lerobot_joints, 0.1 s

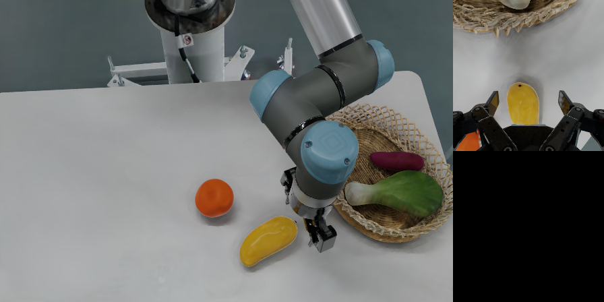R joints 144 -123 -86 -60 91 -83, 505 471 76, 0 0 -100, 68 73 0, 88. Camera 855 461 973, -43 -18 -89, -39 92 0
{"j1.pos": 144.0, "j2.pos": -123.4, "j3.pos": -85.7, "j4.pos": -59.9, "j5.pos": 90.8, "j6.pos": -83.2, "grip.pos": 100}

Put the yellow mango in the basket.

{"j1.pos": 138.9, "j2.pos": -124.1, "j3.pos": -86.4, "j4.pos": -58.8, "j5.pos": 91.0, "j6.pos": -98.2, "grip.pos": 100}
